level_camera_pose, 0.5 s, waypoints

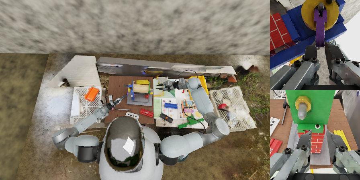R 182 1101 407, -86 50 9, 10 -2 99, 23. L -79 1127 342, 84 -28 47, -4 -88 -47, 13. Camera 1337, 0 94 33, 100 0 0
R546775352414550509510498599023 L480782335584472547496412453013

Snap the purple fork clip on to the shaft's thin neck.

R546775352414550509510499599024 L480782335585472544496412453000
